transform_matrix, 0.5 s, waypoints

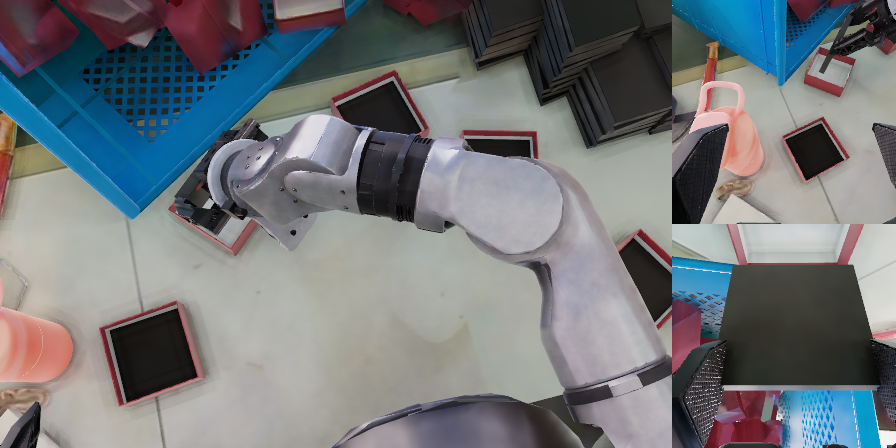R 352 109 117, 43 41 -80, -69 72 0, 73. L 163 281 265, 76 -30 -58, -36 -93 1, 82. Camera 111 34 714, 26 -6 -96, -23 -97 0
right matrix: -0.582 -0.691 0.429 0.352 -0.554 0.723 0.413 0.109 -0.595 0.003 -0.804 0.117; gripper: 0.073
left matrix: 0.544 -0.356 0.760 0.163 -0.195 -0.934 -0.298 0.281 0.817 0.014 -0.577 0.265; gripper: 0.082

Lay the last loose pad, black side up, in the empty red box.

right matrix: -0.635 -0.685 0.358 0.360 -0.469 0.709 0.527 0.103 -0.615 0.167 -0.771 0.103; gripper: 0.070
left matrix: 0.543 -0.354 0.761 0.163 -0.196 -0.935 -0.295 0.281 0.816 0.011 -0.578 0.265
